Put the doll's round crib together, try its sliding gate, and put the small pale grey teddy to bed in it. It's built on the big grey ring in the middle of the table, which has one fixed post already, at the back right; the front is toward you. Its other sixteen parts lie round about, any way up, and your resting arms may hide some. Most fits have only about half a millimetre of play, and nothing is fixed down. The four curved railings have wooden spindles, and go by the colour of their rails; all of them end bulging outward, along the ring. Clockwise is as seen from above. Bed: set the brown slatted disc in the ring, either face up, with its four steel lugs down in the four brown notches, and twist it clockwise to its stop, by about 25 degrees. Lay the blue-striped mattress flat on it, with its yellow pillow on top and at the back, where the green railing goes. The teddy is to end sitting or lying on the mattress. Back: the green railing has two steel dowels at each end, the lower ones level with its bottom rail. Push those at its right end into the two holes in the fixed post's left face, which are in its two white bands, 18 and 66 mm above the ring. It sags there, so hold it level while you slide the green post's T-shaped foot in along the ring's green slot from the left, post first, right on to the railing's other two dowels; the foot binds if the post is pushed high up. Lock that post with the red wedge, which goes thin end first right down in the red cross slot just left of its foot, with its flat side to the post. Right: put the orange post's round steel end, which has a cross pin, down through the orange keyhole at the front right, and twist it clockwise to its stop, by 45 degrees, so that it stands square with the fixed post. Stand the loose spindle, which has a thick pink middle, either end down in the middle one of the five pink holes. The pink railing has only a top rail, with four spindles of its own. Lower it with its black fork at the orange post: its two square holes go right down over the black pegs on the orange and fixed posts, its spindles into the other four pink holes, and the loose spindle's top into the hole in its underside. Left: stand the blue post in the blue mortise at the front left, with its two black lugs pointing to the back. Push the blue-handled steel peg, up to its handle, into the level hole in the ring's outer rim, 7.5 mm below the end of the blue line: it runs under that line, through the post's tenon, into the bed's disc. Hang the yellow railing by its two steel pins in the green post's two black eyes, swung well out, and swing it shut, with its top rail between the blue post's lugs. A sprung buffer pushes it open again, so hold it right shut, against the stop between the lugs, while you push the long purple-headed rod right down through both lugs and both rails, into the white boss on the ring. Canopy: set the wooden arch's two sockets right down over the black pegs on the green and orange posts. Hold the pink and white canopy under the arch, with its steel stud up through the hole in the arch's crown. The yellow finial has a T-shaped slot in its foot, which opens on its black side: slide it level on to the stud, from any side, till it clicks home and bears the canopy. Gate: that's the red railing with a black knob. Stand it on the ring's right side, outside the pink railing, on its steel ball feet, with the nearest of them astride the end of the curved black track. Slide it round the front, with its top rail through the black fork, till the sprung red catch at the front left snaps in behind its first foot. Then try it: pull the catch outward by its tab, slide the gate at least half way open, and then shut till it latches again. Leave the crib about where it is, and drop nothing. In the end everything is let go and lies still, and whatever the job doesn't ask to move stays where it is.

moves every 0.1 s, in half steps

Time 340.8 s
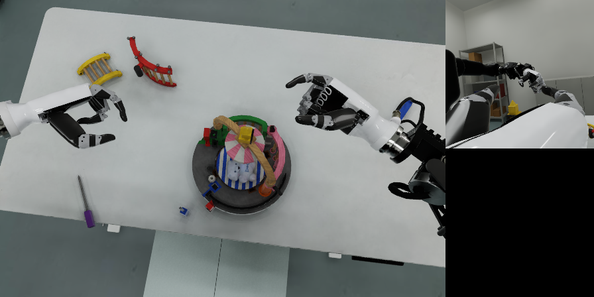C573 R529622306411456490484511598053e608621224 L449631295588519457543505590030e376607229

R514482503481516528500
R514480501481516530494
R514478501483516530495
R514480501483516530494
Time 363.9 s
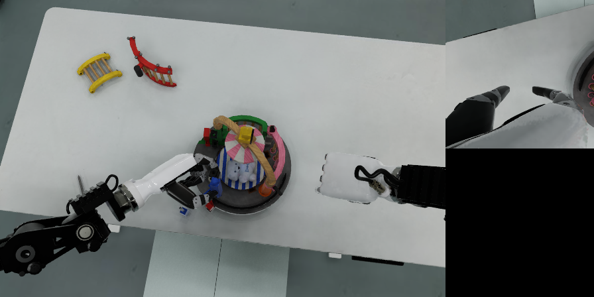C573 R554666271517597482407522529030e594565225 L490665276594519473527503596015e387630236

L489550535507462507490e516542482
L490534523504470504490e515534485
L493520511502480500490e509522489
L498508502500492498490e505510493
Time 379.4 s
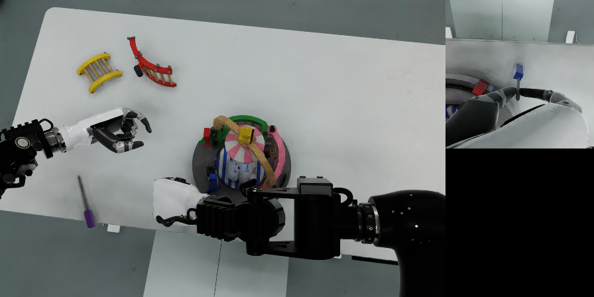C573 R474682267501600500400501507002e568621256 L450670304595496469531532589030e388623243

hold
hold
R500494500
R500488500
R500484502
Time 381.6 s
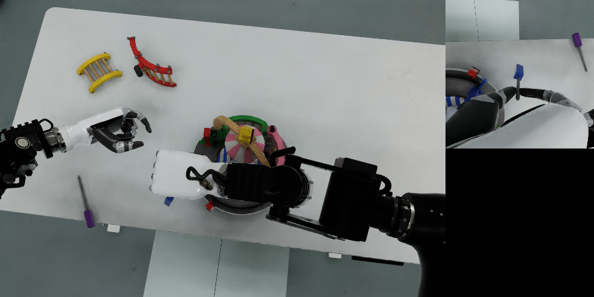C573 R472663274472595485405474515002e577620253 L450670304595496469531532589030e388623243

R496458524486506523500
R498460524488506523500
R500476516493504513500
R501496506
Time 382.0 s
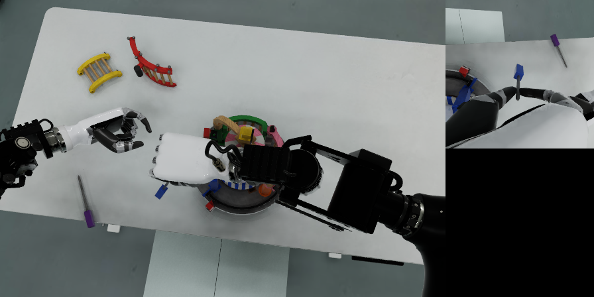C573 R471656277460590480409464519002e580622252 L450670304595496469531532589030e388623243

hold
hold
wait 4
L504504482498502496500e497506492
L512512439491506491500e485514469
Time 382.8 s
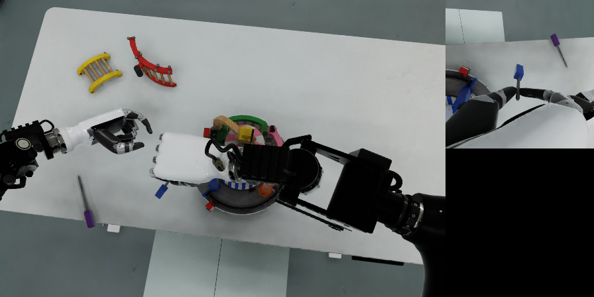C573 R471656277460590480409464520002e580622252 L452670302594493467533532589030e387624241

L518518392482508484500e474522440
L517518366478510482500e468522423
L514512372478508484500e470514425
L507506409485504489500e479506446
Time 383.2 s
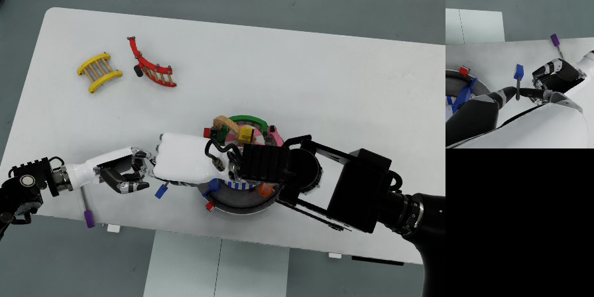C573 R471656277460590480409464520002e579622252 L455671280590478463542537583030e382627230

L500506458492502497500e489500473
L497504488
hold
hold
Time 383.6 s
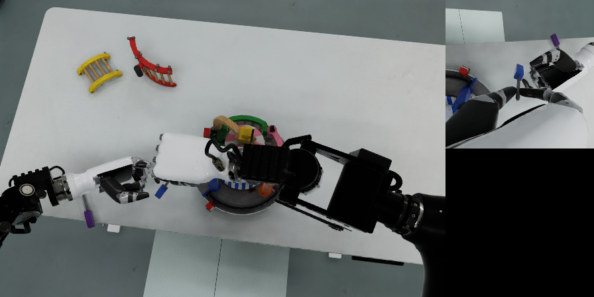C573 R471656277460590480409464519002e579622252 L455671277590477463543538582030e381627227

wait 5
L504502498
L508502495
L510502495
L510502495
L510502497
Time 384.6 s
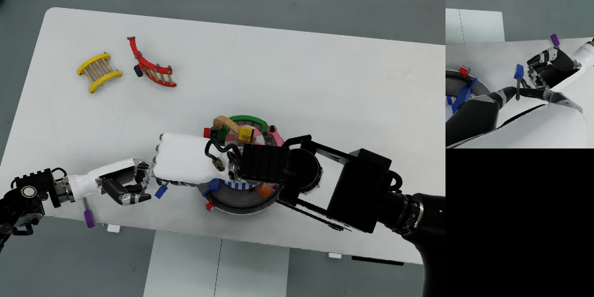C573 R471656277460590480409464519002e579622252 L457672276590477463543538582031e381628227

L512504495
L510502495
L508502495
L508504497e503512492
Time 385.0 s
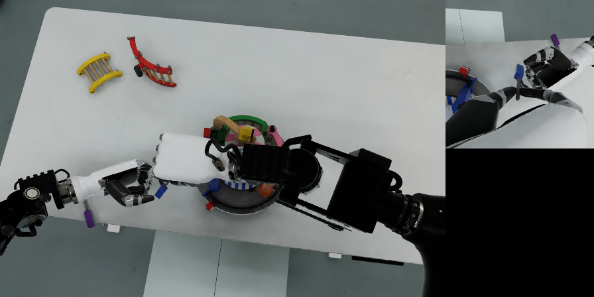C573 R471656277460590480409464519002e579622252 L458672276590477463543538582031e382628227

L510504495e503514492
L511504491
L510504495
L508502497
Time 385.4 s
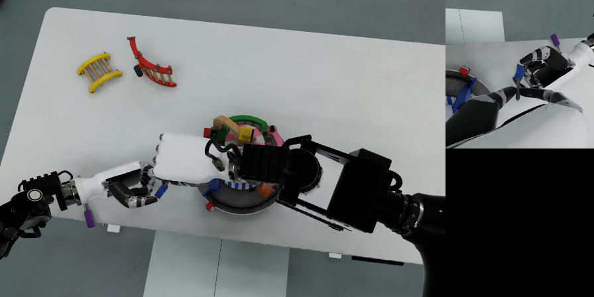C573 R471656277460590480409464519002e579622252 L460672275590477463543538582031e382630226

L508502497
L504502498500500500467
L502500498500500500467
L502500500500500500491
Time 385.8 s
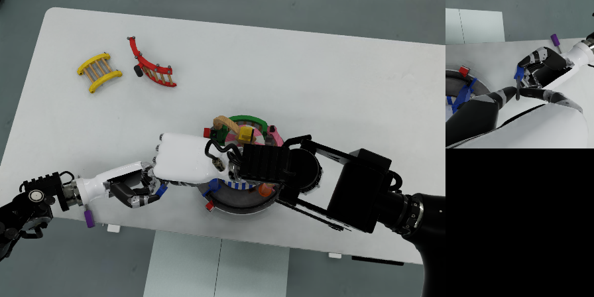C573 R471656277460590480409464519002e579622252 L460673275590477464543538582013e382630225

L502500500500500500491
L502500500500500500491
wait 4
R500500500500500500525
R500500500500500500525
R500500500500500500516
R500500500500500500505
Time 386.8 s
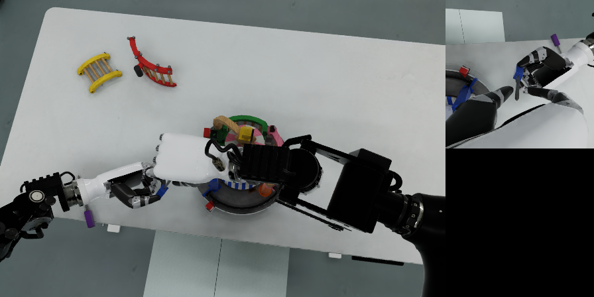C573 R471656277460590480409464520019e580622252 L460673274590477463543538582013e382630225

hold
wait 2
R508482503
R517466508
R534440503
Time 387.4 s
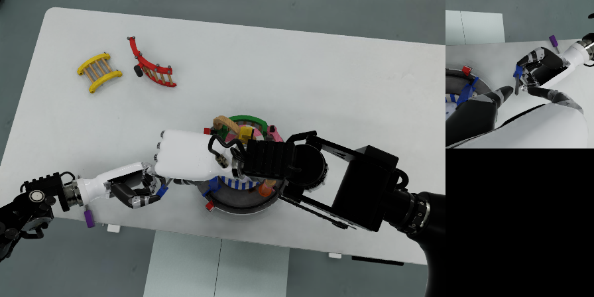C573 R473652277460589479409464520019e581620252 L460673274590477463543538582013e382630225

R548426493
R534450497
R514484503
R504500500
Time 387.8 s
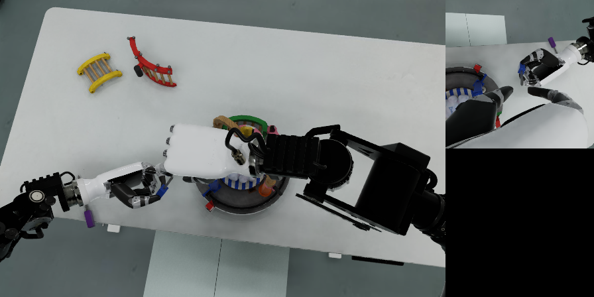C573 R478644277460589480409464519019e585616251 L460673274590477463543538582013e382630225

hold
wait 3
R506500497502498498500e504492500
R519504490507494491500e512470497
R540510482512488483500e523440492
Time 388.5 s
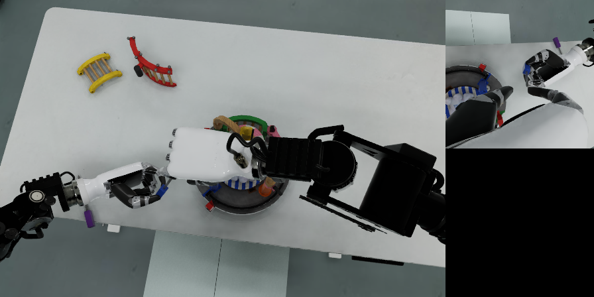C573 R481645275465592481407467515019e587611250 L460673274590477463543538582013e382630225

R564512478516484474500e532414483
R586510477517484470500e537398470
R600504478515486470500e540392454
R608498479513488473500e538396440
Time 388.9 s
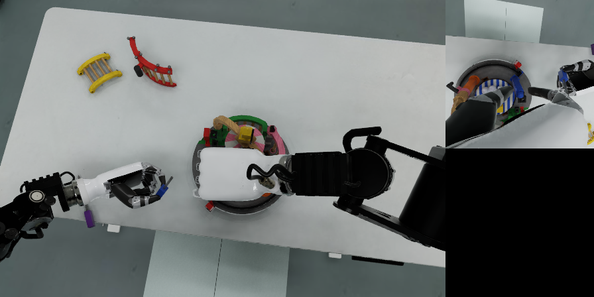C573 R498647269485598487401486502019e594592243 L460673274590477463543538582013e382630225

R607488480510494477500e537408430
R596482478506498483500e533424426
R578478478505500489500e527442429
R557480482504500496500e520462442
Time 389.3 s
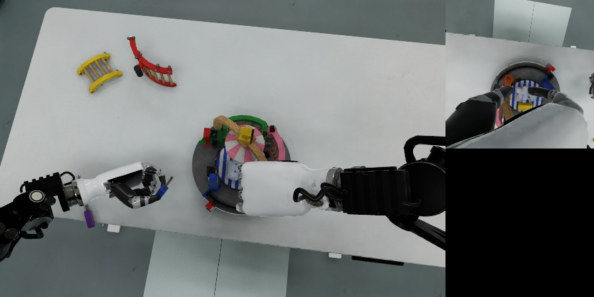C573 R516645264496599490400496499019e600578231 L460673274590477463543538582013e382630225

R531486489e512480463
R512494497e504492483
hold
hold
